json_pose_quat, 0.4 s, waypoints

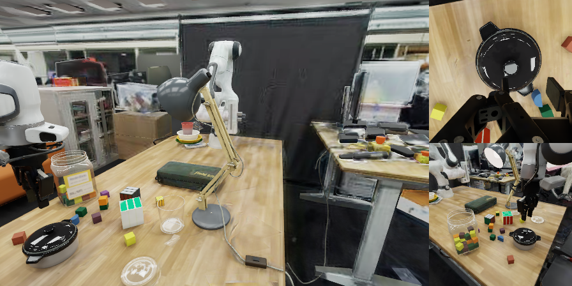R 346 170 172, -2 6 -100, -3 100 6, 48. Camera 144 -467 493, 84 46 -30, 48 -88 2
{"arm": {"position": [0.346, 0.170, 0.172], "rotation": [0.011, 0.016, -0.999, -0.029], "gripper": 0.048}}

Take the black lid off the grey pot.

{"arm": {"position": [0.350, 0.161, 0.086], "rotation": [0.001, 0.004, -1.000, 0.001]}}
